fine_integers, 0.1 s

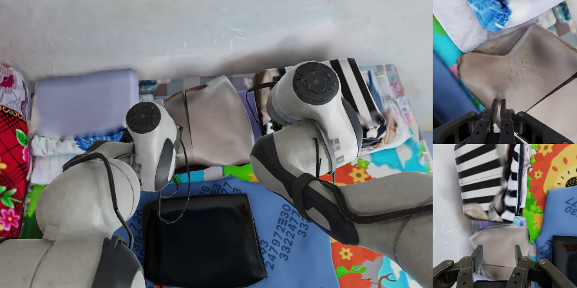R 664 -78 301, 44 1 -90, -90 -4 -44, 55. L 687 176 99, 31 -8 -95, 83 -46 32, 9. Camera 120 83 1106, 51 -2 -86, -5 -100 0
66394,-7774,30135,-20081,19277,-4484,5469,68746,17577,9927,24741,14854,3364,927

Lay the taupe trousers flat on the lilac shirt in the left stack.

66394,-7776,30134,-20083,19278,-4473,5439,68868,17465,8630,25075,14453,3492,34
